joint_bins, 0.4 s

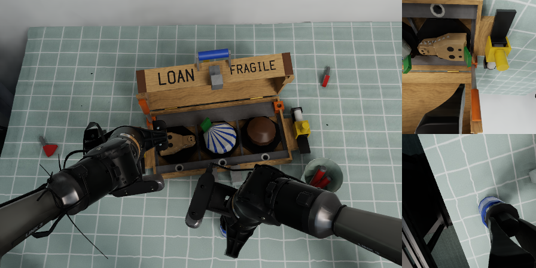R joints 62 91 -53 1 48 -19, 148 -39 78, 4 14 -99, 96 -27 0, 23. L joints -41 87 -46 44 37 97, 309 157 108, 56 8 -82, -13 99 1, 94. Camera 3 0 849, 38 3 -93, 0 -100 -3

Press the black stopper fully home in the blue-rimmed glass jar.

128 129 129 128 127 128 0 128 128 128 128 128 128 245
